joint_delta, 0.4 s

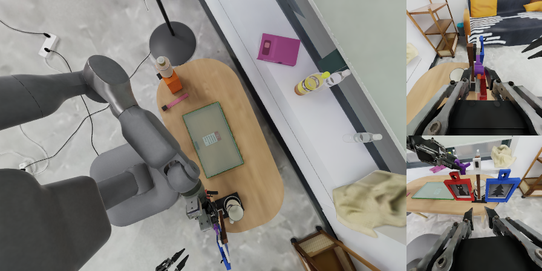R joints -147 45 40 116 33 25 9, 167 -343 213, 81 15 -57, 19 -98 0, 29. L joints 20 -72 53 -92 -28 19 17, 331 -262 245, 5 -86 -51, -100 -1 -7, 30. Camera 411 54 841, 2 6 -100, 93 -37 0

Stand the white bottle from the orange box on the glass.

R500500500500500500500501 L515603477396480516479558
